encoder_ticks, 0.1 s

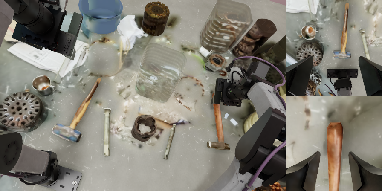R joints -11 121 91 -36 -11 -21, 461 -298 37, 42 12 -90, 22 -98 -2, 54. L joints 11 86 109 -86 6 11, 280 276 298, 45 -1 -89, -1 -100 1, 87. Camera 0 17 709, 49 0 -87, 27 -95 15
1925,3426,3084,1634,1921,1813,54,2177,3031,3292,1065,2117,2168,87

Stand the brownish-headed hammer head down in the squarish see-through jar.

1932,3444,3076,1670,1933,1822,54,2177,3031,3292,1065,2117,2168,87
